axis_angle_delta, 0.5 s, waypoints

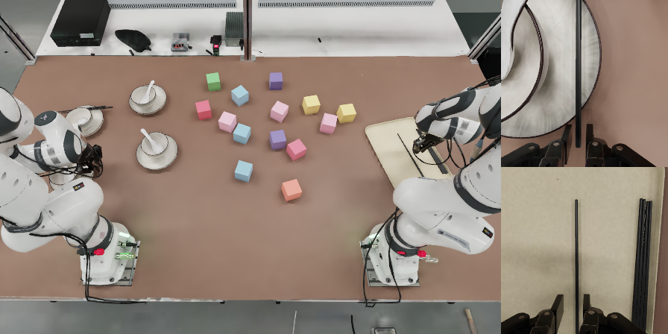R 372 -725 74, 0 0 -100, 26 -97 0, 23. L 307 637 34, 1 0 -100, 92 -39 1, 16. Camera -242 -7 1119, 45 0 -89, 0 -100 0

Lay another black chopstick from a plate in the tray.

right position: 1.2 5.7 3.6; rotation: 0.81 -0.59 0.06 0.2; gripper: 4.5
left position: 0.1 0.0 0.7; rotation: 0.66 0.74 -0.12 0.3; gripper: 0.0
